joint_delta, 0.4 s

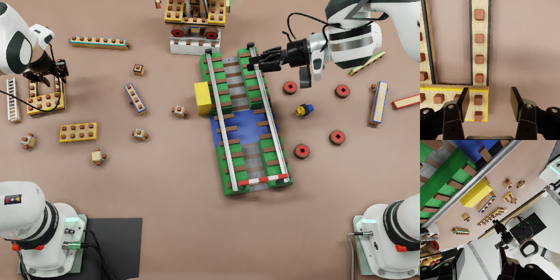R joints 9 13 17 -129 95 125 76, 466 -100 220, 0 93 -37, -81 21 54, 50. L joints 9 10 -3 -139 4 150 -13, 491 581 75, 1 2 -100, 26 -96 -1, 55. Camera -93 19 1035, 35 1 -94, 0 -100 -1

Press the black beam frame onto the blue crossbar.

R500500500500500500500501 L522531498522476498557501
